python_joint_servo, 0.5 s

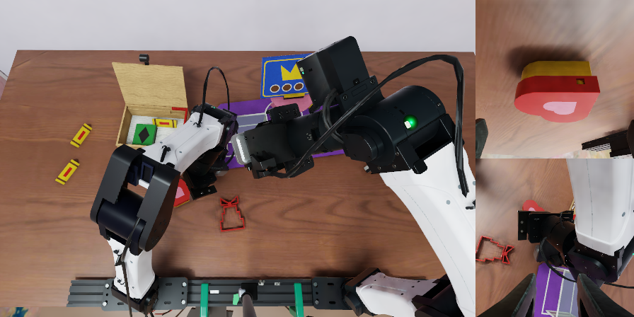R joints 32 89 105 -75 -32 -75, 248 8 353, 10 67 -73, 88 29 39, 28. L joints -28 118 82 -78 -16 31, 268 166 69, -25 43 -87, -88 -47 2, 94. Camera 67 36 793, 35 -1 -94, 0 -100 1
right.servo_j([0.564, 1.551, 1.827, -1.303, -0.552, -1.312])
right.gripper.move(0.028)
left.servo_j([-0.486, 2.065, 1.425, -1.366, -0.273, 0.549])
left.gripper.move(0.094)

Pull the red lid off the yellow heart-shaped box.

right.gripper.move(0.029)
left.servo_j([-0.483, 2.068, 1.425, -1.369, -0.289, 0.533])
left.gripper.move(0.095)
